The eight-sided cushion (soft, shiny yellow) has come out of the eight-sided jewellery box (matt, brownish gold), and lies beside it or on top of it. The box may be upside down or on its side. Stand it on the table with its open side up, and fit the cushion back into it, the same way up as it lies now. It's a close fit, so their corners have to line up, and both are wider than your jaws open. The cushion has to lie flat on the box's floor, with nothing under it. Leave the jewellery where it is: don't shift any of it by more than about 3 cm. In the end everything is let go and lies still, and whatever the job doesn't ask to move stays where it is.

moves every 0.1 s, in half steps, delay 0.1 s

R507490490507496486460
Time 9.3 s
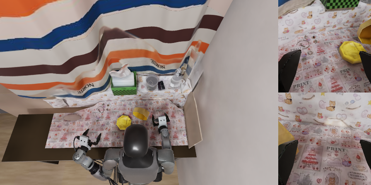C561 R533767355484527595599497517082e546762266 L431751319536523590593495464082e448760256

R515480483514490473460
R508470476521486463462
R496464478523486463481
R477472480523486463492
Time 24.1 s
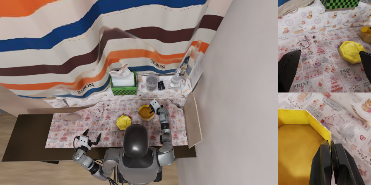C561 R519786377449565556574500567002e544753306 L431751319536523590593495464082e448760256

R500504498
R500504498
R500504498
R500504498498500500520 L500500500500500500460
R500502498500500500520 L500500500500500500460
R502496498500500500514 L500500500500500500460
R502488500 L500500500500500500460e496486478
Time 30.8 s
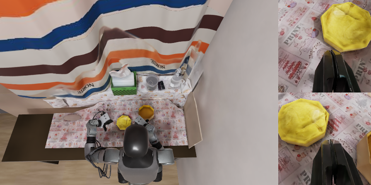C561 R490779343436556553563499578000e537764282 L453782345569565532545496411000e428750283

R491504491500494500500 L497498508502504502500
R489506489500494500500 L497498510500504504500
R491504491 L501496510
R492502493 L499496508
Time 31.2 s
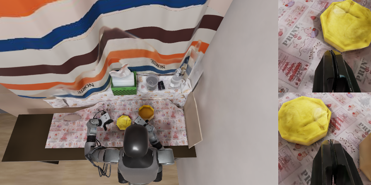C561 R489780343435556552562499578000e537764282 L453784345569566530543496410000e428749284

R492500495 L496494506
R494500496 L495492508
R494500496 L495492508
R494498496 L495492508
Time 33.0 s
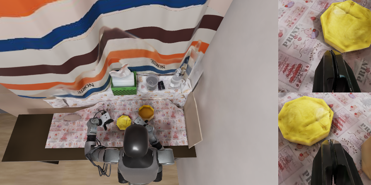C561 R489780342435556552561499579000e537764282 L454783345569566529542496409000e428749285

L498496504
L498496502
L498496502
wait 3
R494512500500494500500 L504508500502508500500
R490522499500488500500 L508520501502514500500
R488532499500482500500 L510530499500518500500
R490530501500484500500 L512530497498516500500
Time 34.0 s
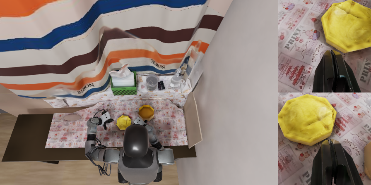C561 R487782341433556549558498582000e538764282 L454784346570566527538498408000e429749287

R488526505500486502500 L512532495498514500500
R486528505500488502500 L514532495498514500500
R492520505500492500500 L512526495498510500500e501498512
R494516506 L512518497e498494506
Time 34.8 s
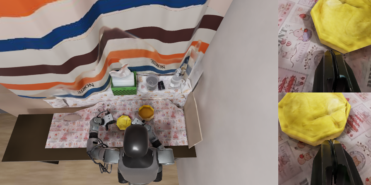C561 R483789342428556542549499587000e538763284 L457791345571567519529497404000e430750290

R478500504 L528502496
R478500504 L528500496
R478498504 L530500494
R482496501 L529498492500504496500
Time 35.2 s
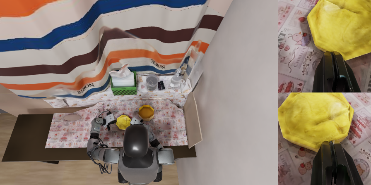C561 R480790343429556543551498586000e536763285 L459791346570568522531498405000e430750289

R482490497 L527494490498506494500
R484476495 L529484490499508492500
R486464497500496504500 L531472492499508492500
R490442499502494506500 L534452496501508492500
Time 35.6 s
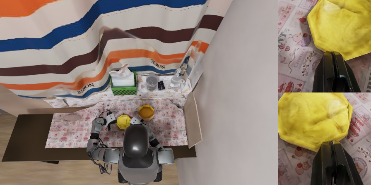C561 R481790343431558544552498585000e536763286 L460791346569569522532498405000e430750289

R494428502502494506500 L538438499501508492500
R500414504502494506500 L544424503501508490500
R502406506501494508500 L546416503501508490500
R496430502501494508500 L540440499499508490500
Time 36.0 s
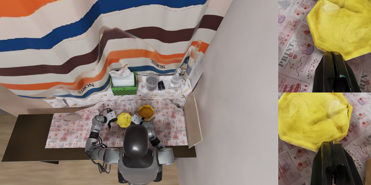C561 R483780345432558544553497585000e536762289 L462781347568570522532499405000e428747290

R488460495499494508500 L533468492499508490500
R484482493500492506500 L527490490499508490500
R482484495502492506500 L527490492501508492500
R480484495502492506500 L525492492501510492500
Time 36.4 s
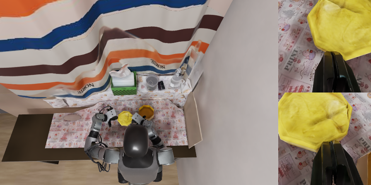C561 R485775346432558545554498584000e537761292 L464776348568569523533498406000e428745291

R480484495502492506500 L525492492501510492500
R480484495502492506500 L525492492501510492500
R480484495504492506500 L525492492501510492500
R492482499504492506500 L536490496501510492500
R502482504504490506500 L546490501501510492500
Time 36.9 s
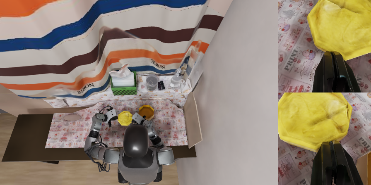C561 R485775346432558545554498584000e537761292 L464776348568569523533498406000e428745291

R509480509502490506500 L552490504501508492500
R507478509501490508500 L552492504499508492500
R507478509501490508500 L552494504498508494500
R509480509501490508500 L554494504498510494500
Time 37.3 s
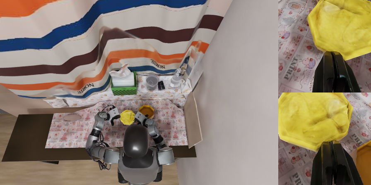C561 R489774347432558544553498585000e540761293 L468775350569569523533498406000e429746294

R509480509501490508500 L552494504500508494500
R503480508503490508500 L546494501500508494500
R503480508503490508500 L548496501500508494500
R505480508503490508500 L550494505500510494500
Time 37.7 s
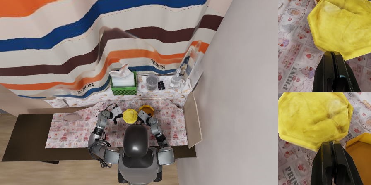C561 R494774350432558544553498585000e543760294 L473775352569569523533498406000e431747297

R509480511501490508500 L554494506500510494500
R509482511501490508500 L554496504498510494500
R511482511502490506500 L552498506498508494500
R505482508501490508500 L548496503498508494500
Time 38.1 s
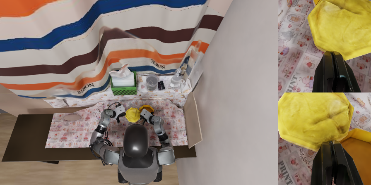C561 R500774352431558543552498586000e546759295 L479774355569569522532498405000e434747301

R505482510503490508500 L546496503500508494500
R509482511503490508500 L550496503500508494500
R511482513504490506500 L554494506500508494500
R513480513501492508500 L554494506500508494500
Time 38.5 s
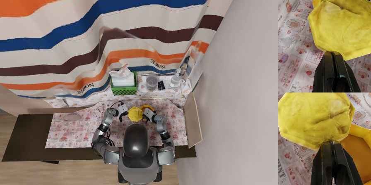C561 R504774354430558542550498587000e549758295 L483775357569569523533498406000e437748304

R513482515501492508500 L554494506500508496500
R509482513503492508500 L550494503500510496500
R509482513503492508500 L552496502500510494500
R511482513503492508500 L552496502500510494500
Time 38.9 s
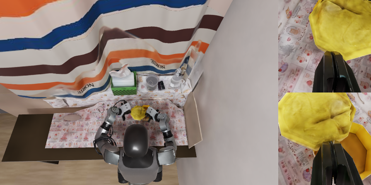C561 R509774356430559541549499587000e551757296 L488775359569569523533498406000e441748307

R513482515503492508500 L554494504500510494500
R511482515503492508500 L552494504500510494500
R507482513504492506500 L550494501500510494500
R505482512504494506500 L546494501500508494500
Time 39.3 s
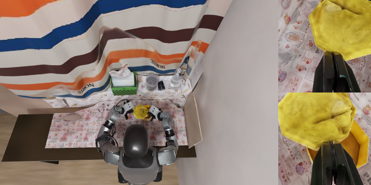C561 R513774358429559539548499588000e554756297 L492775361569569522533498406000e444748310

R503480510504494506500 L544492499500510496500
R503480510503494508500 L544492499500510494500
R501480510503494508500 L544492497500510494500
R499482512505494508500 L542492497502510494500
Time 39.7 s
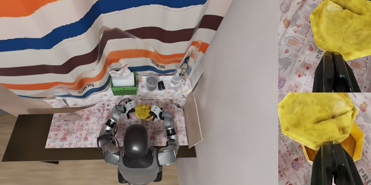C561 R516775359429559538547500588000e555755298 L495776363569569522533497406000e446748311

R499480512505494508500 L542492497502510494500
R499480510506494506500 L542490495502510494500
R499480510506494506500 L540490495502512494500
R497480510506494506500 L540490495502512494500
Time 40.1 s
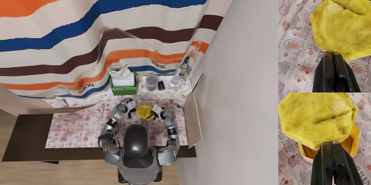C561 R518775360428559538547500588000e555754298 L497777364569569523534497406000e448748312

R497480512503496508500 L540490495500512494500
R499478512503496508500 L540490495500510494500
R499478512505496508500 L540488495502510494500
R499480510506496506500 L540490495502510494500
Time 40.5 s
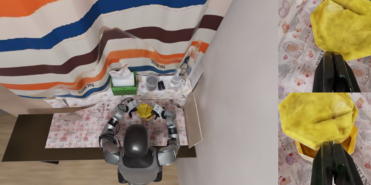C561 R520776360428559537546500589000e556753299 L499777365569569522534497406000e450748313

R497480512506496506500e511488509 L540490495502510494500
R499480512506496506500e511486511 L540488495502512494500
R497480512506496506500 L540488495502512494500
R495480510505496508500 L536490494502510494500
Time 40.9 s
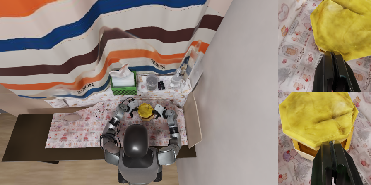C561 R522776361428558537546500589000e558752299 L501777366569569522533497406000e451748314

R493480510506496506500 L535488492502510494500
R491478509506496506500 L533486490502510494500
R489478507504496506500 L533486490502512494500
R489478507504496506500 L533486490502512494500
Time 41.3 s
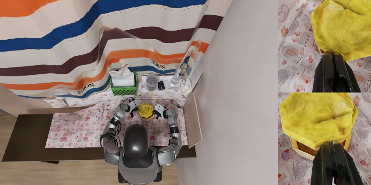C561 R522776361428558537546500589000e558752300 L501778366569569523534497406000e452748314

R489478507504496506500 L533486490502512494500
R489478507504496506500 L531486488502512494500
R489478507506496506500 L533486490502512494500
R492480505506498506500 L533486488502512494500
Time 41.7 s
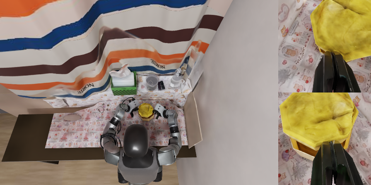C561 R522776362427558537545500589000e558751300 L501778366568569522534497406000e452747314

R490480505506498506500 L533486488502512494500
R495478508506490506500 L537488485502502494500
R499478510504482506500 L539490481502496494500
R497480508504482506500 L537490481502496494500
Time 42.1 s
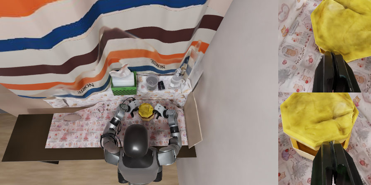C561 R523776362427558536545500589000e558751300 L502778366568570523535498406000e452748314

R496486506504486506500 L537490485503500492500
R494490506506488506500 L535494486503502492500
R493488508506490506500 L535492488503504492500
R491490507506492506500 L533492488502508494500
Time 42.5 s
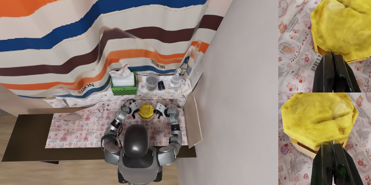C561 R524777362425558530537500593000e559749303 L503780365566570528542497409000e453751312

R489490507504496506500e506490506 L533494488502510494500
R489492507504498506500e506490506 L533498488503510492500
R487490507504498506500 L533498488503510492500
R487488507505498508500 L531498490502510494500
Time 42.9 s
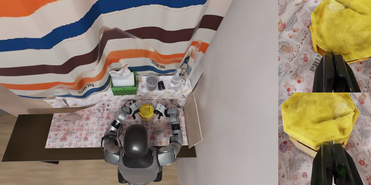C561 R524779362424559529536500593000e560748303 L503781364566570529543497410000e453751312

R489488507505498508500 L533496490502510494500
R489490507505498508500 L533498490502510494500
R489492507504498506500 L533498488503512492500
R489492507504498506500 L531500488503512492500
